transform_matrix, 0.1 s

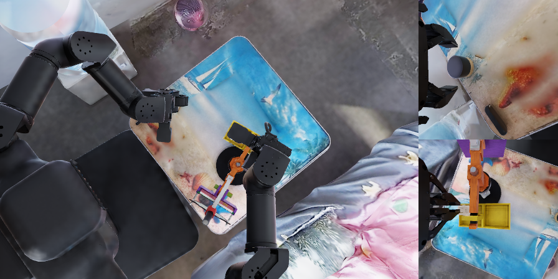R 513 -170 196, 3 4 -100, 93 37 4, 6. L 409 194 53, 25 24 -94, -72 69 -1, 79. Camera 313 -153 1497, 7 9 -99, 78 -62 0
right matrix: -0.366 0.930 0.030 0.513 0.930 0.365 0.042 -0.170 0.029 0.043 -0.999 0.196; gripper: 0.006
left matrix: -0.646 -0.723 0.245 0.409 -0.681 0.691 0.244 0.194 -0.346 -0.009 -0.938 0.053; gripper: 0.079

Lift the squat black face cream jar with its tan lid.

left matrix: -0.647 -0.724 0.239 0.411 -0.680 0.690 0.249 0.196 -0.345 -0.002 -0.939 0.044; gripper: 0.074
